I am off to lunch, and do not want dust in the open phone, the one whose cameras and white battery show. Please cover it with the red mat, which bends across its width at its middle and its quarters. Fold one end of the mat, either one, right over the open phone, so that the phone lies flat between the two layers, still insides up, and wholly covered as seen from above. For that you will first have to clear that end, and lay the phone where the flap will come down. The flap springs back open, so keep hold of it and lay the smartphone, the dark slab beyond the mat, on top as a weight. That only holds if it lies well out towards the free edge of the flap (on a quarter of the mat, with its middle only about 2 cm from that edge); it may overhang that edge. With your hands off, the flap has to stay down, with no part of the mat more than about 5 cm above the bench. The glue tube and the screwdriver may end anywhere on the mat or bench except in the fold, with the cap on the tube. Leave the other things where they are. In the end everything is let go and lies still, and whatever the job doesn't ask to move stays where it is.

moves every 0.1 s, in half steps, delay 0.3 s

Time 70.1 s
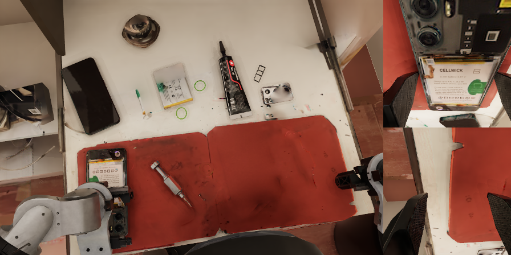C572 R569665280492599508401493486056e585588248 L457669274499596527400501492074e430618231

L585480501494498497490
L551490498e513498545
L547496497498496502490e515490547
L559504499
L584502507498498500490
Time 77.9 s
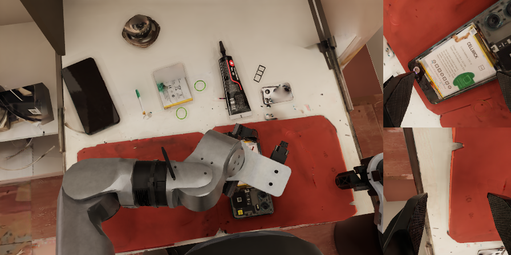C572 R569665280492599508401493486056e585588248 L520661286535593514464527411081e464618268

L505496507492462474500
L505494507492462474500
L505494505492464472500
L505496507492464474500
L505496509492464474500
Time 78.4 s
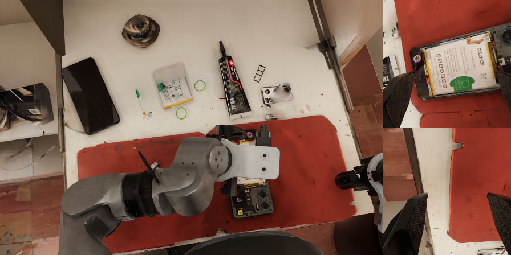C572 R569665280492599508401493486056e585588248 L520661288546587519497522403081e462627263

L505496509492464474500
L500496510494462475500
L503498509494462475500
L503498509494462475500
L503498509493464477500
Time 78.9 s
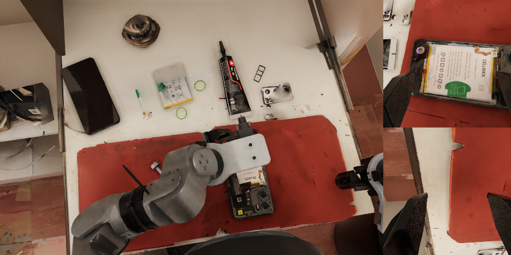C572 R569665280492599508401493486056e585588248 L520662289555579526529511405081e464636256

L503496507496478485500
L504494503501492492500
L505496497
L509498493
L509498493
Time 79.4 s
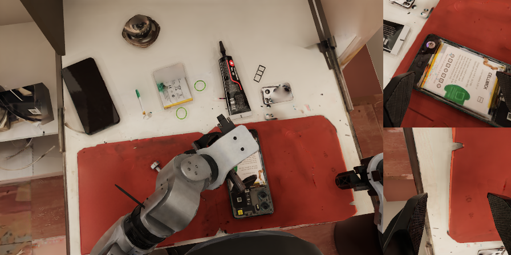C572 R569665280492599508401493486056e585588248 L520662291559572536553499415081e469643248

L509498493
L509498493
L507498495
L505500497
hold
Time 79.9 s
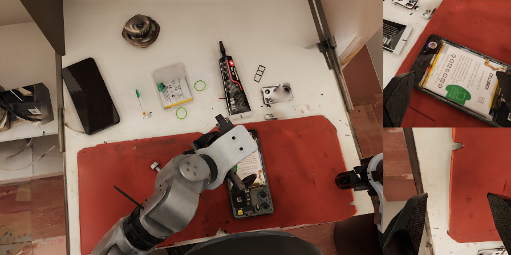C572 R569665280492599508401493486056e585588248 L520662291559571537554499416081e469643248

hold
hold
hold
R500504500500502500473 L500504498
R502508500500502500473 L500510498
R502510500498500500484 L502512498
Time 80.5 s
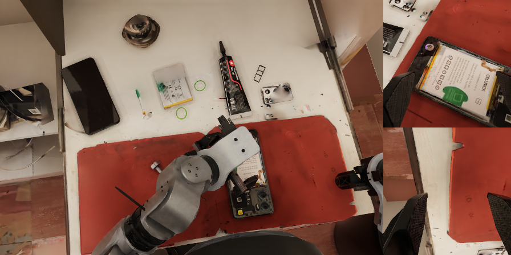C572 R569665280492599508401493486056e585589248 L520662291560571537553499415081e469643247

R502512500 L502514498
R502512500 L500516498
R502514498 L500514498
R502514500 L500514500
R502514500 L500514500
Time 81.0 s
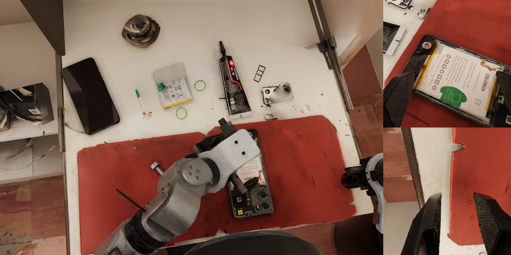C572 R569666280492599508401493486030e585589249 L521663290560571537553499415081e469644246

R502514500 L500512500
R500514500 L498512500
R502514500 L498512500
R502512500 L498510500
R502512500 L496508501
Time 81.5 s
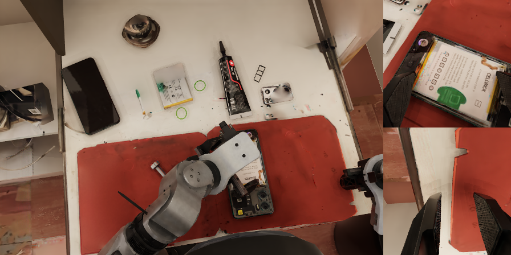C572 R569669280492599507401493486030e585590250 L521666290560571537553499415081e469645244

R500512500 L496506499
R500514498 L496506499
R500500500 L500500500500500500500
hold
hold
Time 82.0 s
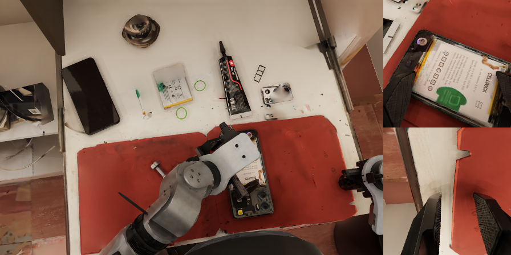C572 R569671280491599508401493487030e585591251 L522667290561570537552499415081e469645244

hold
hold
R500500500500500500470
R500500500500500500470
R508500501501502496484
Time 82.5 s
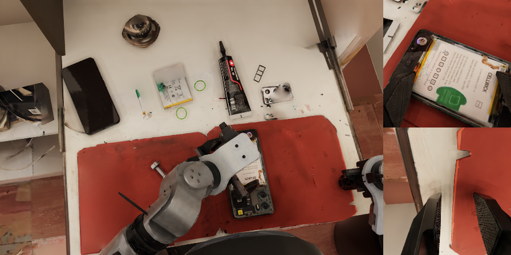C572 R569671280491599508401492487029e585591251 L521667290561570537552499415081e469645244

R504502499500502498489
R504502499500502498489
R504500499500502498489
R504500499
R504500499
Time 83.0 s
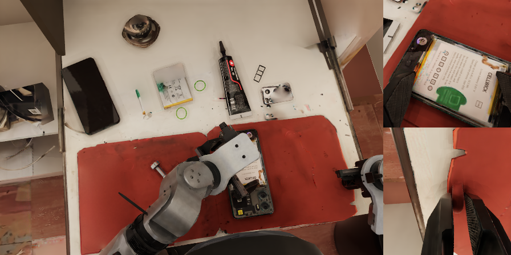C572 R569670280491599507401492486011e585591251 L521667290561570537552499415081e469645244

R504500499
R504500499
R504500499
R504500499
R504500499
R504500499
R500474500500502502490
R498446500499502504490
R488426500499502508490
R472422498498500512490
R464426496498500512490
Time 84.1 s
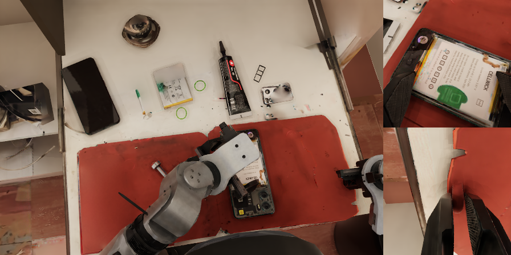C572 R570669280492599508401493486011e585590250 L521667290561570537552499415081e469645244

R458426496500498512490
R448432494500498514490
R442434493500498514490
R432440492500498514491
R429444491500498514491
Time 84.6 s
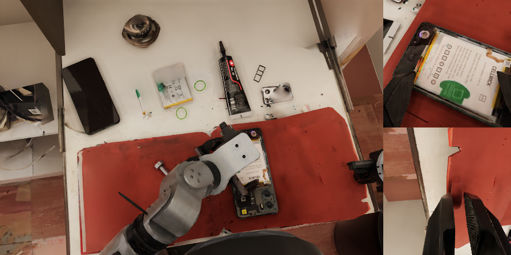C572 R567654280491599507401492488010e585585245 L522666290561570537552500415081e469645244

R423450490500498516491 L485476506498492500500
R421454490500498516491 L472452512498486500500
R419462489498498516491 L450454525498472500500
R421468490498498514491 L435476530496464499500
R438478492500498512491 L443494528496470501500
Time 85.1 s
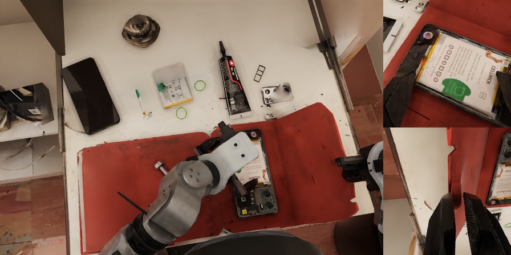C572 R557643279487599507401488488010e585584244 L520665290559571538555500416081e469645244

R439482491500498512491 L439494531498468502500
R433486490500498512491 L430494536497462504500e538508488
R441488491500498512491 L439496531497466506500e536506491
R441492491500498512491 L428498533497462508500
R435498490498498512491 L424500535497462508500
